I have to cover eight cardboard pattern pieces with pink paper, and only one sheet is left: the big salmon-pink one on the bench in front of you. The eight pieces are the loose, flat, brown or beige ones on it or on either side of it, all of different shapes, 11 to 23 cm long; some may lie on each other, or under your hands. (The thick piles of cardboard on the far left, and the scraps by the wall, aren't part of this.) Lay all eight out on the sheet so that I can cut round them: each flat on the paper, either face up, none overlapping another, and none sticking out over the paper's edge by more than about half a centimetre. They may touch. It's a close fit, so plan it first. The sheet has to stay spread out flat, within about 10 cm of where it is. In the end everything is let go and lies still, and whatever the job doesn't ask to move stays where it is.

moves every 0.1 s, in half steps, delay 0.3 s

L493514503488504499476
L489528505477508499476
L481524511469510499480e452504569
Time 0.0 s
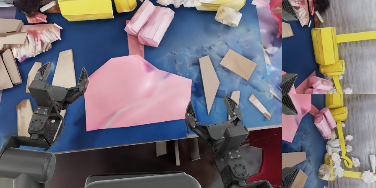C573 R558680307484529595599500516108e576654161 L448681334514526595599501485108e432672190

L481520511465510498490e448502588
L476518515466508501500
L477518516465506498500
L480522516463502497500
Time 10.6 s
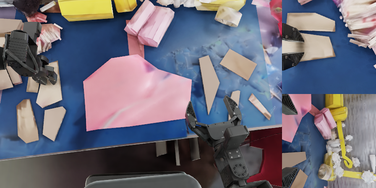C573 R558680307484529595599500516108e576654161 L423710325500600500600500504025e395624262

L500504500
L508508503
L517508504
L523504506
L522502503
L521500502
L516500501
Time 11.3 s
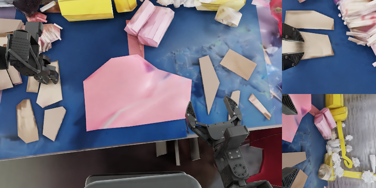C573 R558680307484529595599500516108e576654161 L425710327500600501600500505025e396625262

L515500503
L515500503
L517500504
L511500502
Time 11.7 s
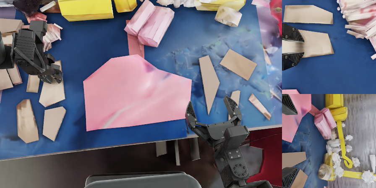C573 R558680307484529595599500516108e576654161 L428710327500600500600500505025e398625263

L504500501
L501502498
hold
L500500500
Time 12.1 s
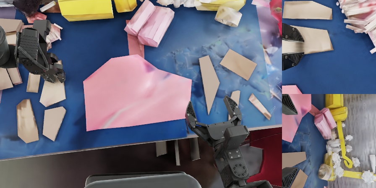C573 R558680307484529595599500516108e576654161 L430710328500600500600500505025e399625264

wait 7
L502500501
L506500502
L511502502
L515500503
L518500502
L519500503
L515500503
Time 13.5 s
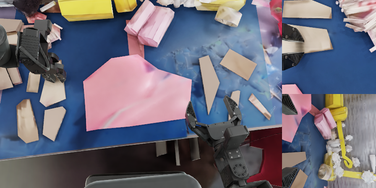C573 R558680307484529595599500516108e576654161 L431710328500600500600500505025e399625265

L509500501
L504500501
hold
L500500500
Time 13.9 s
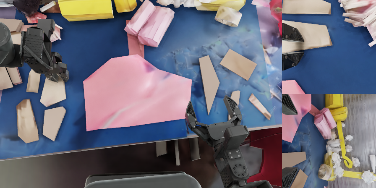C573 R558680307484529595599500516108e576654161 L433710328500600500600500504025e400626265

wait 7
L500496500500500500540
L500494500500500500540
L488494511500500500537
L479494520500500500519
L476494522502498501508
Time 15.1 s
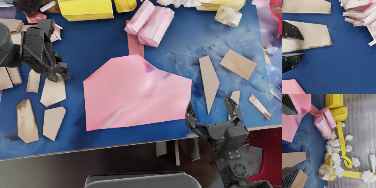C573 R558680307484529595599500516108e576654161 L434710328500600500600500505041e400626265

L486496514
L489498512
L491498513
L489498517
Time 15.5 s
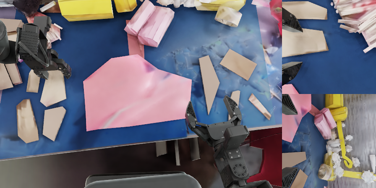C573 R558680307484529595599500516108e576654161 L430710331500600500600500505069e401625267

L490498515
L495498511
L496500509
L496504509e508486510
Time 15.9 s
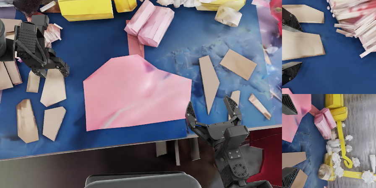C573 R558680307484529595599500516108e576654161 L428711332500600500600500505069e403624268

L496502509e504486508
L493498507
L498496503
L501496503
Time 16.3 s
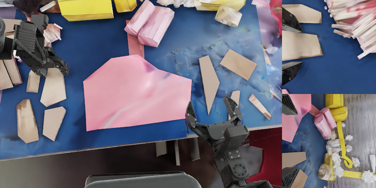C573 R558680307484529595599500516108e576654161 L427712333501600500600499505069e404623269

L501496503
L499498504
hold
hold
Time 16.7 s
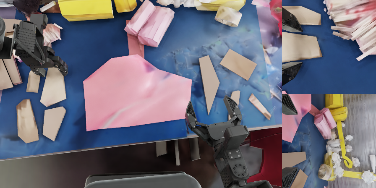C573 R558680307484529595599500516108e576654161 L427711334500600500600500505069e404623270

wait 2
L500506500
L503510499
L501510498
L502506497
L499504497
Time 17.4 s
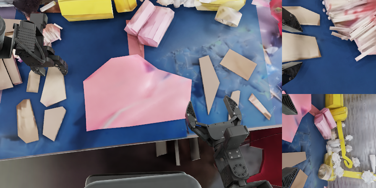C573 R558680307484529595599500516108e576654161 L427712334500600501600500505069e404623270

hold
hold
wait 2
L500500500500502500484
L500500500500500500484
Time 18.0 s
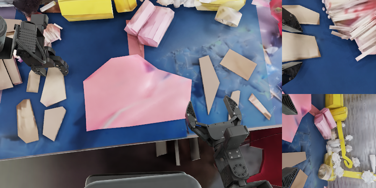C573 R558680307484529595599500516108e576654161 L427712334500600501600500505069e404623270

L500498500500500500487
L498502499500500500494
L498502499500500500494
L498502499499500502494
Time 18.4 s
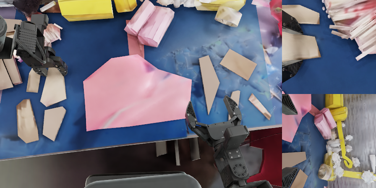C573 R558680307484529595599500516108e576654161 L427712334500600501600500505060e404623270

L498502499499500502504
hold
hold
hold
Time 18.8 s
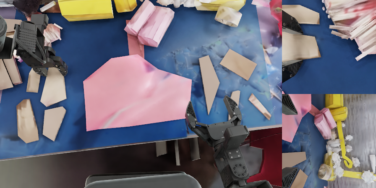C573 R558680307484529595599500516108e576654161 L427712334500600500600500505060e404623270

R520508499493494500460 L499484497
R537518498486488500460 L499466497
R555514501483486496460e581488523 L526462505
R555512501481484497460e592484528 L552472508
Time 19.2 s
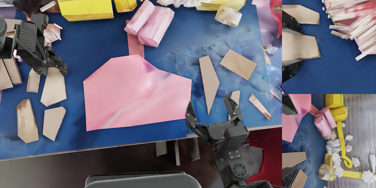C573 R558681307483530594598501517106e577654161 L427712334500600500600500505060e404623270

R557514502480482494463 L569482508
R557512502482484495473 L568486507
R558516503481484497485 L568490507
R558516503478484497495 L569492505
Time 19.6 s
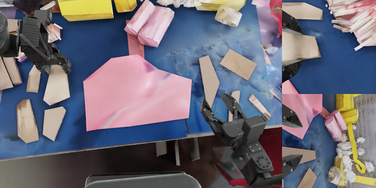C573 R566685306472542586596505528057e590652165 L433707334499600500600501506060e404622270

R560516504477486494500 L570494503
R557514504479486496500 L569496505501504498500
R555516503479486496500 L568498502e527490521
R557516502477488494500 L568498502e532486521
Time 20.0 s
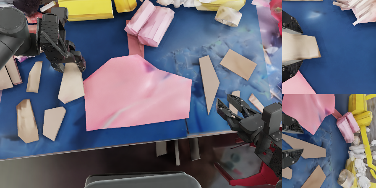C573 R576690305463556574592509539037e602650174 L446705335499600500600501505060e409623273

R555516501476488493500 L566496506
R554516502477488492500 L568496507
R555518503476488489500 L568498507
R552520501475490491500 L566498506
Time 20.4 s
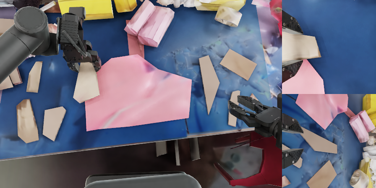C573 R586693305458568560588514546036e614645184 L460705336500600500600500504060e414622276

R550520500476490489500 L566498506e544488520
R550520500476492486500 L566500506e549486521
R550520497477492484500 L559498508
R544518498481492485500 L556500506
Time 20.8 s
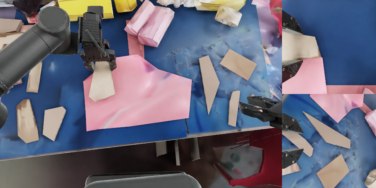C573 R596697304458580543585517550036e624636196 L473705337500600500600500504060e422623280

R532514499486496488500 L540500505
R527514499486496488500 L531502504
R527514499486494486500 L527504503
R524510499487496487500 L525504502e526490508
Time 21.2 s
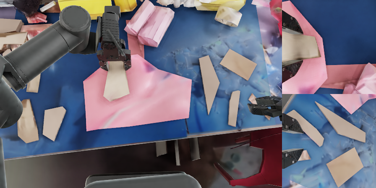C573 R605701304464589529584516552036e631627207 L485706338500600500600500503060e431622283

R517508499487496484500 L515504503e520490506
R514506500484494480500 L507500507
R515504503484492477500 L509500504
R517502504485492476500 L511502502
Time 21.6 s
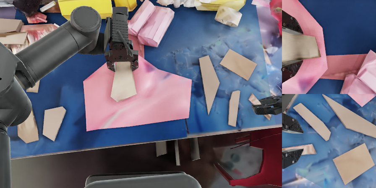C573 R609704303472594519584514553036e633620215 L491707338500600500600500504060e435622284

R510502507487492477500 L509506504
R498500511490490479500 L508508503500502500500
R496502509492490483500 L507510500
R500504507493492486500 L506512499
